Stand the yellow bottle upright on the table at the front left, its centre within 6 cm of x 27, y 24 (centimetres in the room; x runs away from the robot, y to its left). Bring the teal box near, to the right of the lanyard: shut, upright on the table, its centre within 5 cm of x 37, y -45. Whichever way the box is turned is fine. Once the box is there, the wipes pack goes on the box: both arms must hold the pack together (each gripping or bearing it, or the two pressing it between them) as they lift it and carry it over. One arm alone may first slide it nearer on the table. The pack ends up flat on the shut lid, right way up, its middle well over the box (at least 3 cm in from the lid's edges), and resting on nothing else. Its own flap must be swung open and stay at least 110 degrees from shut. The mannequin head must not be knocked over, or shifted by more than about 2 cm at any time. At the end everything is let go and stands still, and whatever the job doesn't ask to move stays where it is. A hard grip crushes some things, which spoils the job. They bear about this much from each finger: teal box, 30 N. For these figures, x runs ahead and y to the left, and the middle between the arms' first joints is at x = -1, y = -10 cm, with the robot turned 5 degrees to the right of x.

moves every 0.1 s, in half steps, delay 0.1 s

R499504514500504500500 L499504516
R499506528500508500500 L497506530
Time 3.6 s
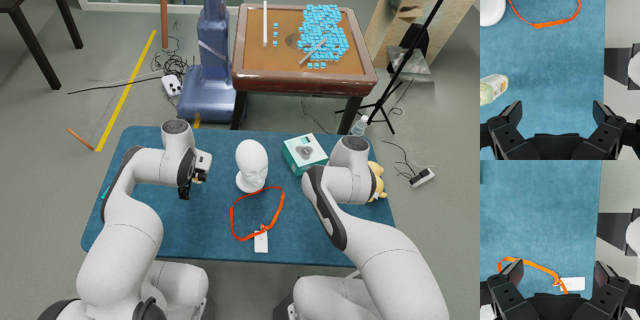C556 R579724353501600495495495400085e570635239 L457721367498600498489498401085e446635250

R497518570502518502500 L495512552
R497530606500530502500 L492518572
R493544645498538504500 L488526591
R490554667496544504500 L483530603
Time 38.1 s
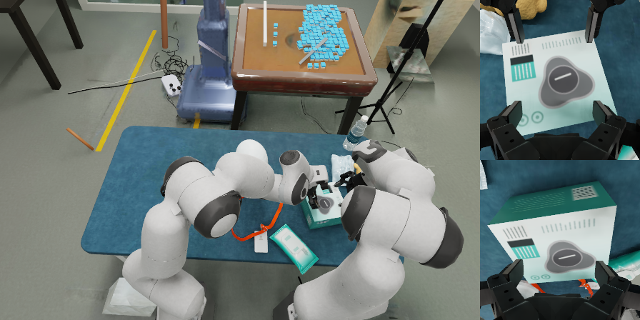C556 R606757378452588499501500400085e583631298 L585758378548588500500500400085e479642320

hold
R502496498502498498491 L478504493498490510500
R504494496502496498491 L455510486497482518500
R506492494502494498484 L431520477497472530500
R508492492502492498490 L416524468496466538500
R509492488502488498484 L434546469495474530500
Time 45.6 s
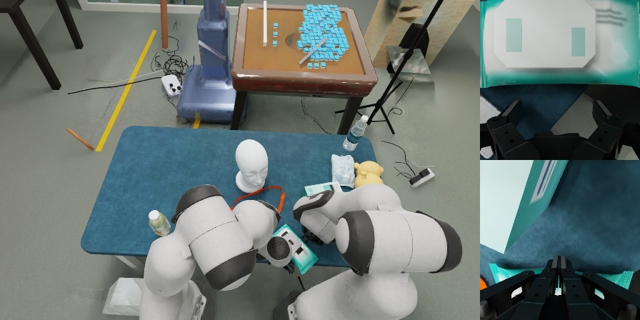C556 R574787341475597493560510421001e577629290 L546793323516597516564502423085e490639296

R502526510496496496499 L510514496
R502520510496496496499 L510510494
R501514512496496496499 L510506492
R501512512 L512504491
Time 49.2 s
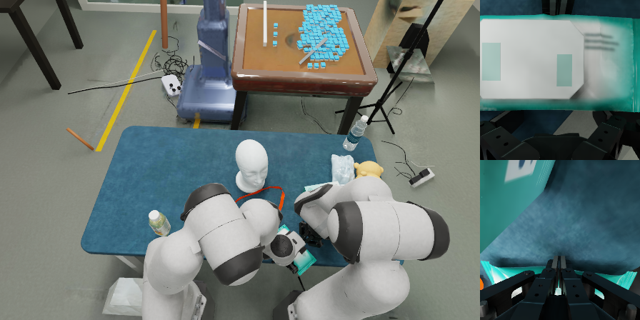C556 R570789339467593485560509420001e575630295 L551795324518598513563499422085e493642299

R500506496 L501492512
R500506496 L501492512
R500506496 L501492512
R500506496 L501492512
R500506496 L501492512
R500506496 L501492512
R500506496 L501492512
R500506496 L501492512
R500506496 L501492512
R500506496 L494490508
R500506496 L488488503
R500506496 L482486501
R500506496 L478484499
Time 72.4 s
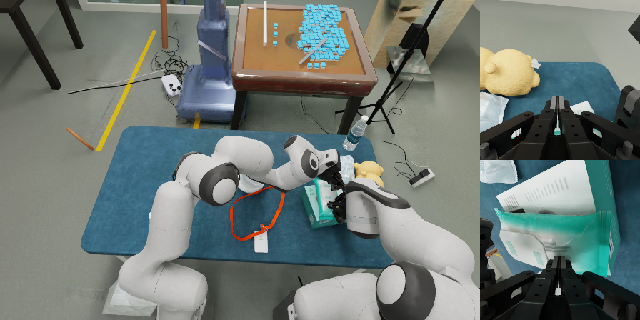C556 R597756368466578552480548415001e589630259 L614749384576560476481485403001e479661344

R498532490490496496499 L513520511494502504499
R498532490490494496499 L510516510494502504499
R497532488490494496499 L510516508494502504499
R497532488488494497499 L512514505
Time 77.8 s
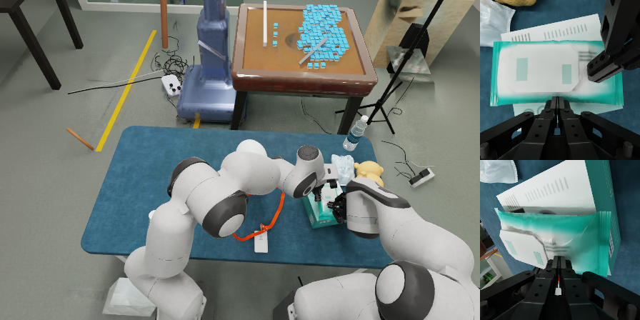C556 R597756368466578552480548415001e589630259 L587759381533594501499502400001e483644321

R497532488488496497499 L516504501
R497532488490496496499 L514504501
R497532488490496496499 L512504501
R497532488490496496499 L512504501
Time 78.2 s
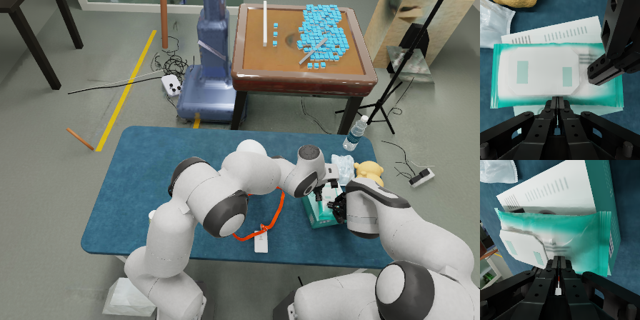C556 R597756368466578552480548415001e589630259 L588759381533594501499501400001e483645322

R497532488490496496499 L512502501
R497532488490496496499 L510502502
R497532488488496497499 L508502502
R497532488488496497499 L506502500
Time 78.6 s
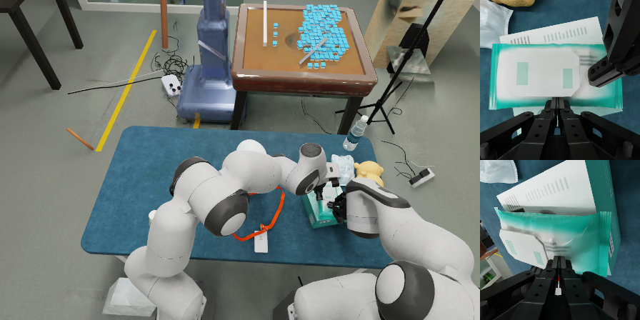C556 R597756368466578552480548415001e589630259 L589759381532595499498499400001e484645323

R497532488488496499499 L504502500
R497532488488496499499 L504502498
R497532488488496499499 L502502498
R497532488490496498499 L502502496
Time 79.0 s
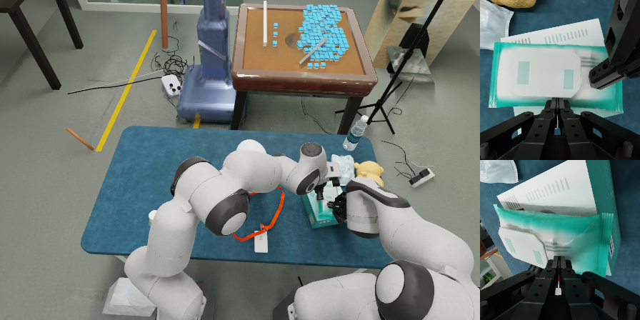C556 R597756368466578552480548415001e589630260 L589759381532595499498499400001e484646323

R497532488490496498499 L500502496
R497532488490496498499 L500502496
R497532488490496498499 L500502496
R497532488490496498499 L500502496
R497532488490496498499 L500502496
R497532488490496498499 L500502496
R497532488490496498499 L502502496500500492499
R497532488490496496499 L502502496501500482499
R497532488490496496499 L502502496501500474499
R495532488490496496499 L500502496498500466499
R495532486488496499499 L498502494498502464499
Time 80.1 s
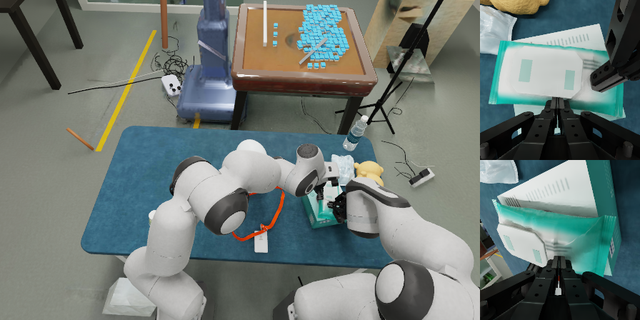C556 R597756368466578552480548415001e589630260 L590759382539592500499500400001e483646324

R495532486488496499499 L496502492498502464499
R495532486490496498499 L496500492500502464499
R495532486490496498499 L496498492500502464499
R495532486490496498499 L498498492500502466499
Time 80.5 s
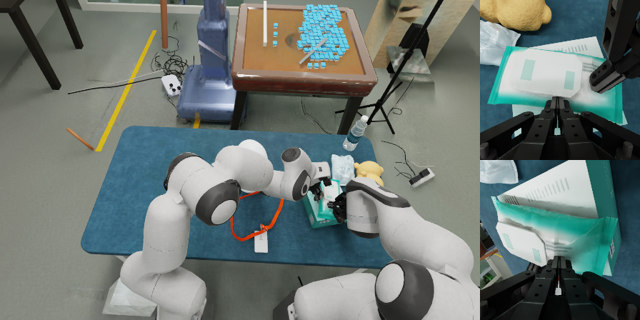C556 R597756368466578552480548415001e589630260 L591759382554584499500499400001e478647329

R495532486490496498499 L500496494500502466499
R495532486490496498499 L502494494502504466499
R495532486490496498499 L504490494502504464499
R495532486490496498499 L504488494502504464499
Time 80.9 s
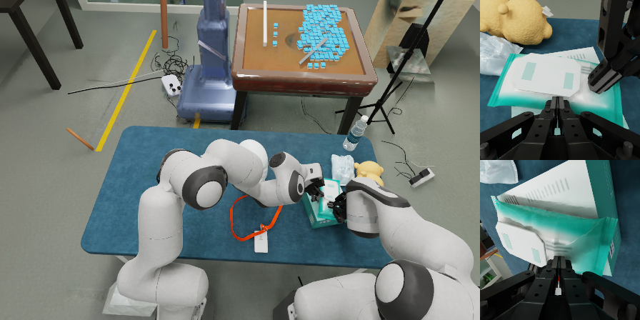C556 R597757368466578552480548415001e589630260 L591759382567574499500499400001e469651339

R495532486490496498499 L506486494500502466499
R495532486490496498499 L506486494501502476499
R495532486490496498499 L506488494501502484499
R495532486490496498499 L504488494504504490499
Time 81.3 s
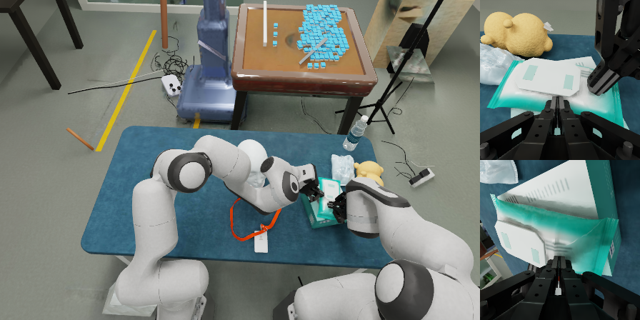C556 R597757368466578552480548415001e589630260 L591759382576565499500498400001e460660349

R495532486490496498499 L502488492504504494499
R495532486490496498499 L502488492504504496499
R495530486490496498499 L502488492504504496499
R495530486490496498499 L500488492
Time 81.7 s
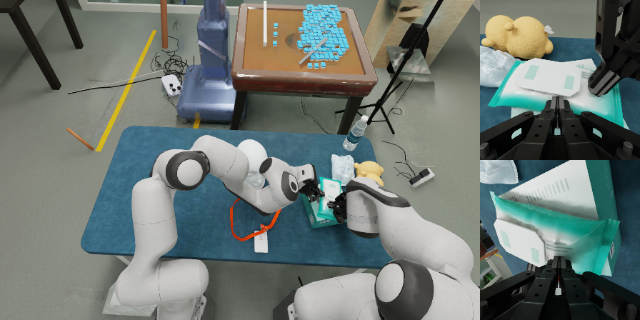C556 R598757368466578552480548415001e589630260 L592758382577563499500499400001e459662351

R495532486490494498499 L498490492
R493532486490494498499 L496496492
R493532486490494498499 L494502496
R493530486490496498499 L490506500
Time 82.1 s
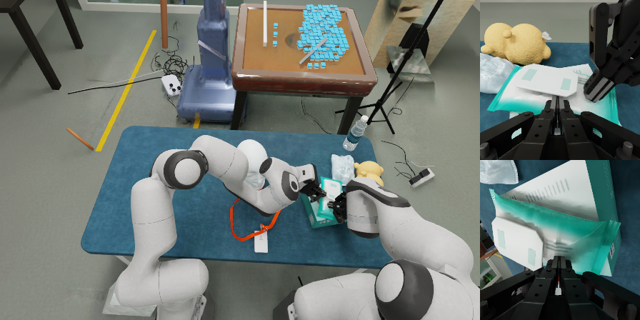C556 R598757368466578552480548415001e589630260 L593756381579562498498499400001e458663352

R493530486490496498499 L488506505
R493530486490496498499 L488506507
R493530486490496498499 L490504508
R493530486490496498499 L492504506
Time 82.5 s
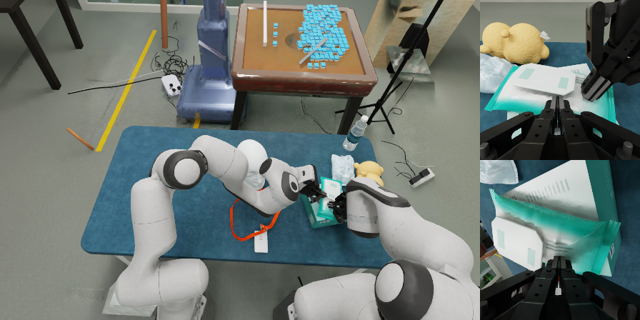C556 R598757368466578552480548415001e589630260 L593757380579562498498499400001e457663352

R493530486490496498499 L494502504
R493530486490496498499 L496502504
R493530486490496498499
R493530486490496498499
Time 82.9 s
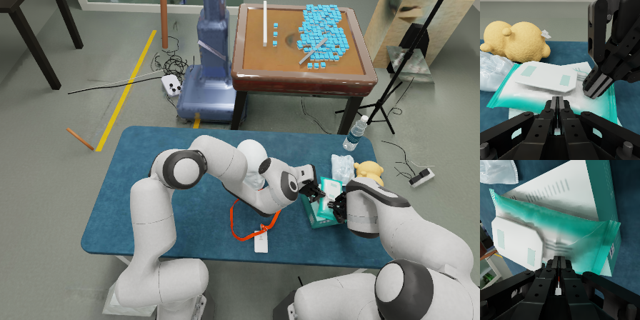C556 R598757368466578552480548415001e589630260 L592757381579562498498499400001e457663352

R493530486490496498499
R493530486490496498499 L504500504500502502499
R493530486490496498499 L510498506500506502499
R493530486490496498499 L516496507500508502499
R493530486490496498499 L522494507500512500499
R493530486490496498499 L524486507500512498499
R493530486490496498499 L526480507500514498499
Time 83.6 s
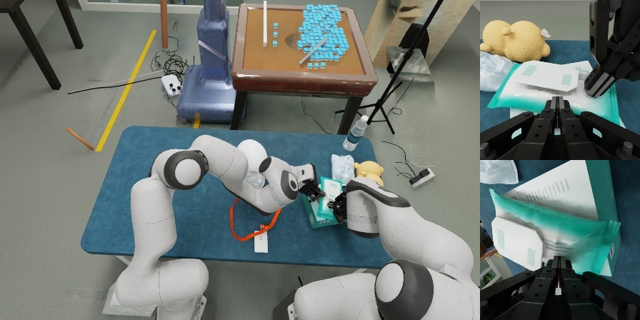C556 R598757368466578552480548415001e589630260 L592757381578562497496499400001e458662351

R493530486490496498499 L526476507500514496499
R493530486490496498499 L528474507500514496499
R493530486490496498499 L530474507500514498499
R493530486490496498499 L534470506500514498499
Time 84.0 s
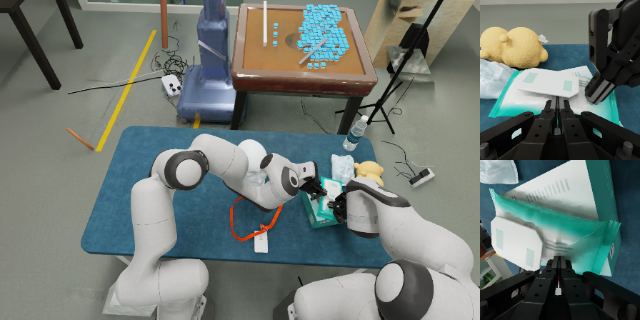C556 R598757368466578552480548415001e589630260 L594755382579561493492499400001e458662351

R493530486490496498499 L542468506498518498499
R493530486490496498499 L546466506496522498499
R493530486490496498499 L552468507492526500499
R493530486490496498499 L555470511488528501499
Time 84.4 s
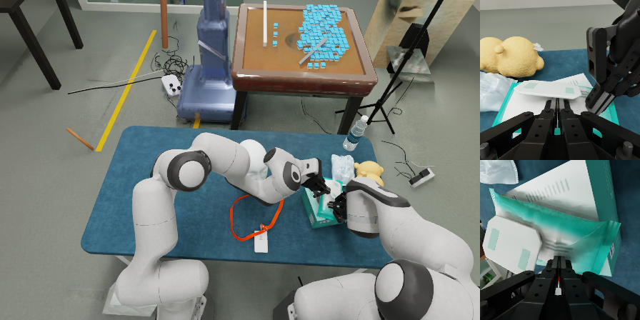C556 R598757368466578552480548415001e589630260 L598752382579560486484499401001e460661350

R493530486490496498499 L559472513486526503499
R493530486490496498499 L561476515484524503499
R493530486490496498499 L565482515484520503499
R493530486490496498499 L567490515484520503499
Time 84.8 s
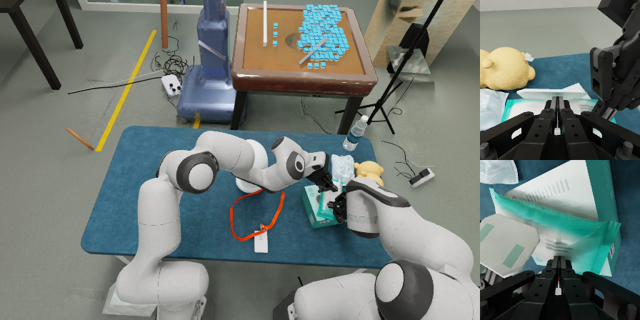C556 R598757368466578552480548415001e589630260 L604749383576559473471494404001e465662350

R493530486490496498499 L569500513482520505499
R493530486490496498499 L569510515482520507499
R493530486490496498499 L569520513486514509499
R493530486490496498499 L567528513489508511499
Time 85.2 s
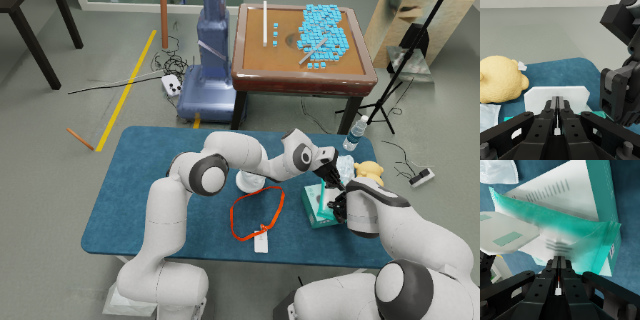C556 R598757368466578552480548415001e589630260 L611747383572558463462488408001e473666350

R493530486490496498499 L560534507492504510499
R493530486490496498499 L554538503495504512499
R493530486490496498499 L538530504496502510499
R493532486490496498499 L526522507496502508499
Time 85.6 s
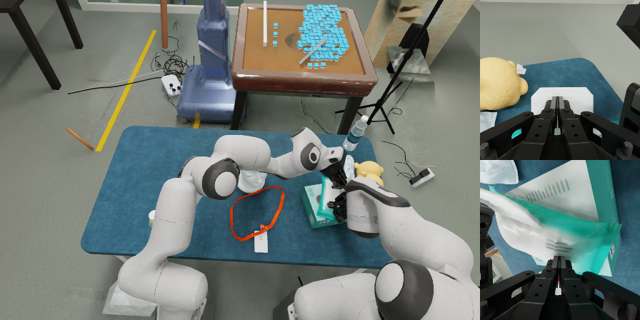C556 R598757368466578552480548415001e589630260 L618750383569560460460485409001e480672351

R493532486490496498499 L516516507496500506499
R493532486490496498499 L508514508496502506499
R493530486490496498499 L506514506496502506499
R493530486490496498499 L504514506496502506499
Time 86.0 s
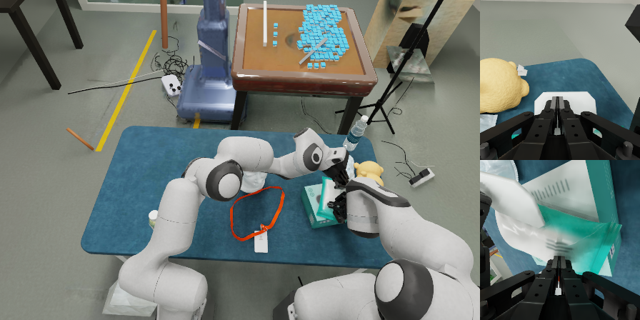C556 R598757368466578552480548415001e589630260 L620751384569560459461484409001e482674351

R493530486490496498499 L504514504
R493530486490496498499 L504514504
R493530486490496498499 L502510504
R493530486490496498499 L500506504
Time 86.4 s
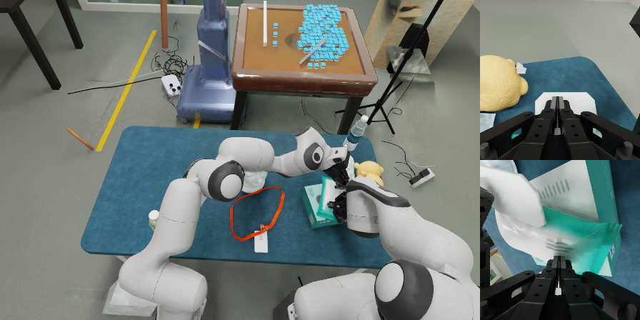C556 R598757368466578552480548415001e589630260 L621752384567561458460482410001e483675351

R493530486490496498499
R493530486490496498499
R493530486490496498499 L498496500
R493530486490496498499 L498494498
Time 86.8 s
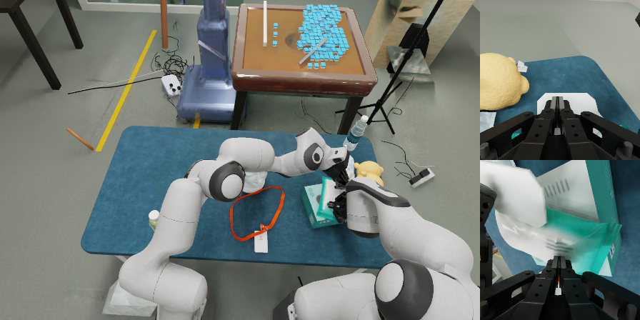C556 R598757368466578552480548415001e589630260 L621753385567561458461482410001e484677351

R493530486490496498499 L500494496
R493530486490496498499 L500494496
R493530486490496498499 L500494496
R493530486490496498499 L500494496
R493530486490496498499 L500494496
R493530486490496498499 L486474499
R493530486490496498499 L472452499
R493510484490496498499 L442428497500500500515
R491490482490496498499 L414412492498500500515
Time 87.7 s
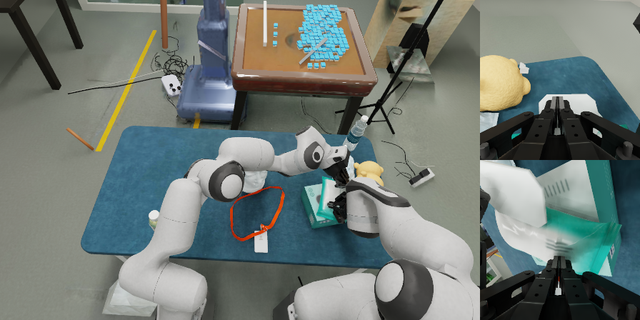C556 R598757368466578552480548415001e588630260 L620750385567561459460483410003e482675351

R499466482490496498514 L377410480498500500540
R507442482492496498507 L352416469498500502532
R531420486496498500537 L338426460498502502540
R554408491498500502528 L333434452500502504540
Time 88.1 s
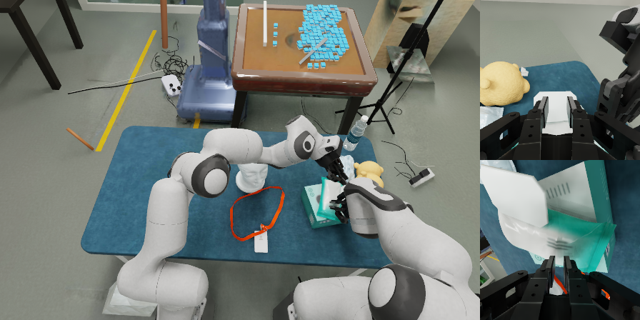C556 R599753367466581548483545412012e585630256 L608736387568560459461482410029e471663348

R572404496500500502540 L360454455500502504540
R582406500498500502540 L388470457502500504540
R568426503496500500540 L428490463502500502533
R554444501494498500540 L458500468502502500524
